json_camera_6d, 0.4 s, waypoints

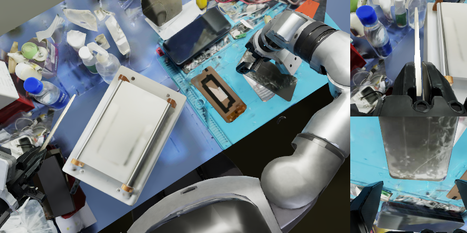R 181 -147 719, -15 10 98, -56 81 -16, 81. L -258 67 554, 33 -62 71, 92 39 -8, 7. Camera 724, 0 -19 -98
{"right": {"position": [0.181, -0.147, 0.719], "rotation": [0.815, 0.575, 0.070, -0.559, 0.813, -0.165], "gripper": 0.081}, "left": {"position": [-0.258, 0.067, 0.554], "rotation": [0.223, -0.680, -0.698, 0.919, 0.386, -0.083], "gripper": 0.007}}

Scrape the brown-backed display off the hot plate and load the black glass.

{"right": {"position": [0.182, -0.145, 0.727], "rotation": [0.815, 0.574, 0.077, -0.558, 0.814, -0.160], "gripper": 0.081}, "left": {"position": [-0.257, 0.067, 0.554], "rotation": [0.223, -0.681, -0.698, 0.917, 0.389, -0.086], "gripper": 0.000}}
